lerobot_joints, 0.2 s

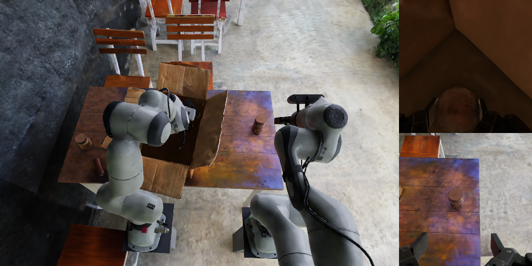R joints -5 -64 -5 -161 -1 126 -10, 356 -338 399, 50 -1 -87, 3 -100 3, 87. L joints -14 23 -5 -134 -35 168 69, 534 116 30, 16 -23 -96, -81 -58 0, 61. Camera -188 20 1242, 49 2 -87, 5 -100 0
{"right_j1.pos": -4.9, "right_j2.pos": -63.8, "right_j3.pos": -5.3, "right_j4.pos": -161.0, "right_j5.pos": -1.5, "right_j6.pos": 126.2, "right_j7.pos": -9.8, "right_grip.pos": 99, "left_j1.pos": -14.1, "left_j2.pos": 23.0, "left_j3.pos": -5.0, "left_j4.pos": -134.3, "left_j5.pos": -35.2, "left_j6.pos": 167.6, "left_j7.pos": 69.5, "left_grip.pos": 69}

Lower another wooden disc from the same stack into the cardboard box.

{"right_j1.pos": -4.9, "right_j2.pos": -63.8, "right_j3.pos": -5.3, "right_j4.pos": -161.0, "right_j5.pos": -1.5, "right_j6.pos": 126.2, "right_j7.pos": -9.8, "right_grip.pos": 99, "left_j1.pos": -13.3, "left_j2.pos": 24.2, "left_j3.pos": -5.8, "left_j4.pos": -133.3, "left_j5.pos": -35.9, "left_j6.pos": 168.2, "left_j7.pos": 70.4, "left_grip.pos": 46}
